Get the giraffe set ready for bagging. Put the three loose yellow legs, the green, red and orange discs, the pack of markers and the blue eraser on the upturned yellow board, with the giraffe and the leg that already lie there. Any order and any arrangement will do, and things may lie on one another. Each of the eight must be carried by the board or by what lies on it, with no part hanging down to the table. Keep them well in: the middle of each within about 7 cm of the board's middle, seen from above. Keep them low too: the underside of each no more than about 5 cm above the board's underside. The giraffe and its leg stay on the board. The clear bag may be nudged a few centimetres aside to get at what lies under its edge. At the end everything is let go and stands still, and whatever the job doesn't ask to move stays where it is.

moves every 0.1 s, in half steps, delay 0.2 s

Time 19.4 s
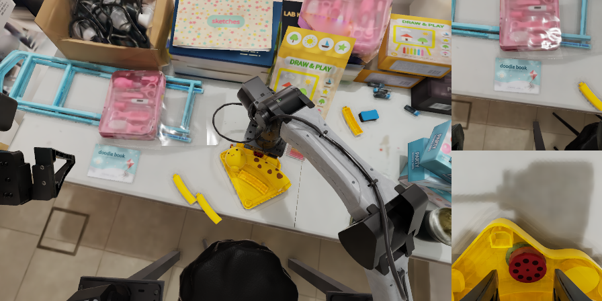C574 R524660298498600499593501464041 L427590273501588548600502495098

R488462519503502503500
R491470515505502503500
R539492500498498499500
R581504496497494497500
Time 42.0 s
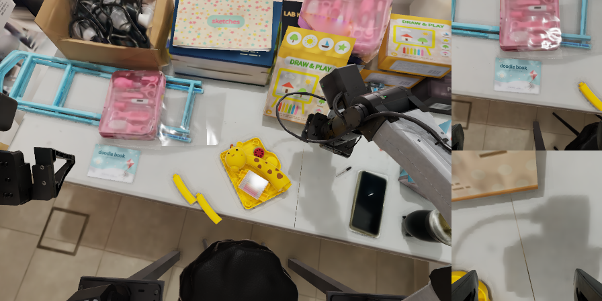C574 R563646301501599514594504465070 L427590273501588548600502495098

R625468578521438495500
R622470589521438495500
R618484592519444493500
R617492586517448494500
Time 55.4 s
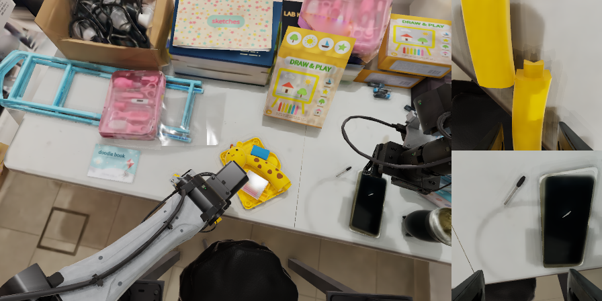C574 R586630274499600500593501463061 L489664257497600498575503566040

L501500504
hold
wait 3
L500498502500500500460
L500498502500500500460
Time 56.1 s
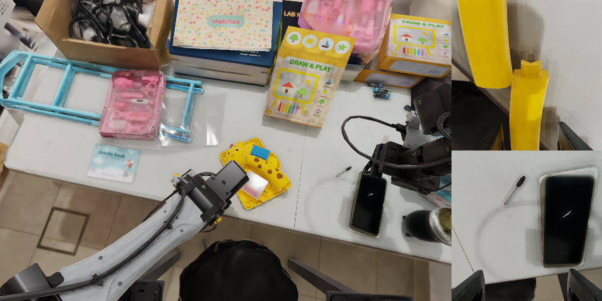C574 R586630274499600500593501463061 L489664257498600499575502566040

L500498502500500500481
L500498502500500500482
L500498502500500500482
L508484508
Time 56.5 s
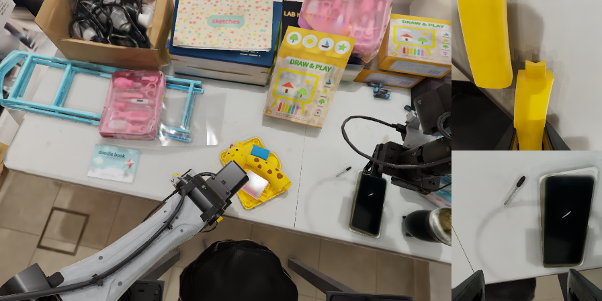C574 R586630274499600500593501463061 L489664257498600499575502566020

L517468516
L522440521
L522418521
L526400520505496495490
L533388523507494494490
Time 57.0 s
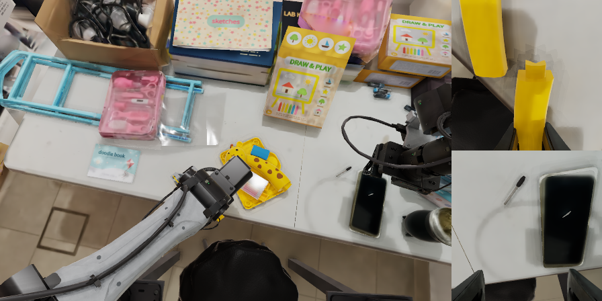C574 R586630274499600500593501463061 L490659258496600497575505566020

L574408541508484492490
L611436556508474492490
L631476560503468497490
L627498552498464500490
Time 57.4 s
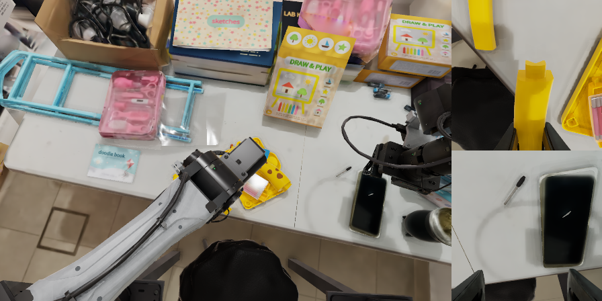C574 R586630274499600500593501463061 L497643263498600499572502569020

L608512545500468500490
L592520538503474497490
L556530519501484498490
L529538507501492498490
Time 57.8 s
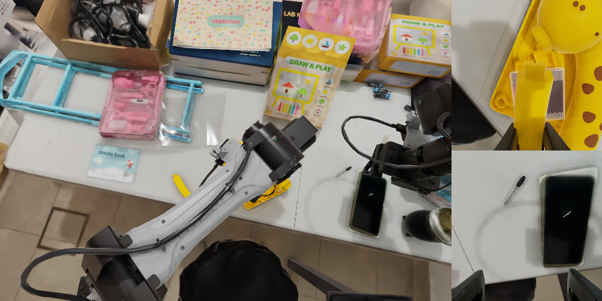C574 R586630274499600500593501463061 L517645273498600499561503579020

L513524501
L505512495
L502504491
L502502493
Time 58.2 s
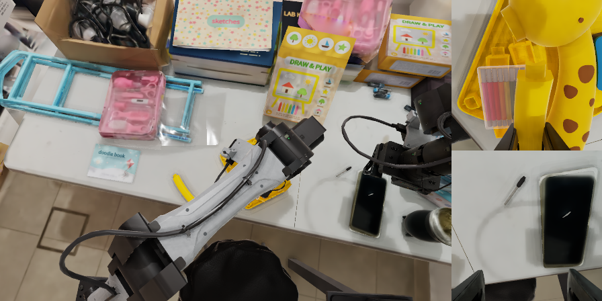C574 R586630274499600500593501463061 L522650275498600499557502582020

L504502493
L505502495
L505500495
L503500497
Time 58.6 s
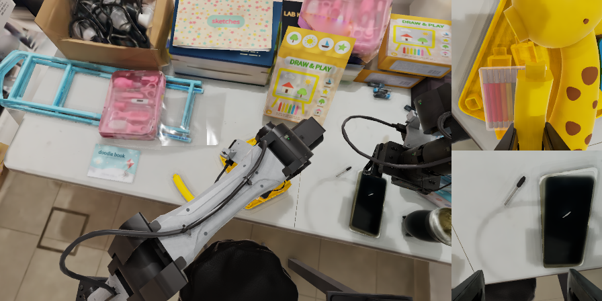C574 R586630274499600500593501463061 L522650275498600499556502583020

hold
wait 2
L504516501
L509532502
L504542501
